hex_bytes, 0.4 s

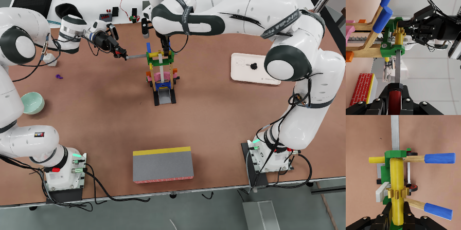R -43 752 687, 2 100 -2, -14 2 99, 21. L -250 760 686, 80 -4 -60, -2 -100 4, 22. Camera 1050, -1 91 42, 100 1 0

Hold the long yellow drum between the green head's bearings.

7ED8028028087F8806FFF85E7FA859800800800FF1
